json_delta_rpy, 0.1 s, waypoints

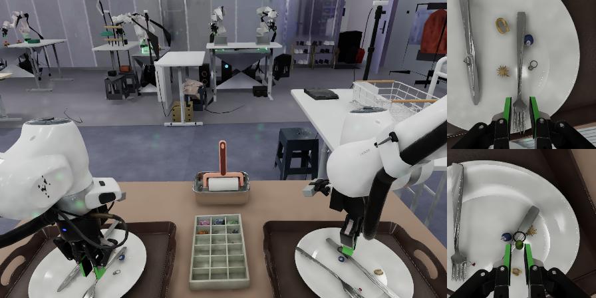R 431 -302 47, -4 -1 -100, 79 -62 -3, 21. L 346 289 63, 0 0 -100, -21 -98 0, 28. Camera -99 -4 572, 90 1 -44, 1 -100 -1

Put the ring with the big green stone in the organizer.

{"right": {"position": {"x": 1.1, "y": -0.9, "z": -8.5}, "rotation": {"roll": -0.4, "pitch": -0.2, "yaw": 0.0}}, "left": {"position": {"x": -0.6, "y": -0.5, "z": -0.3}, "grip": 0.31}}
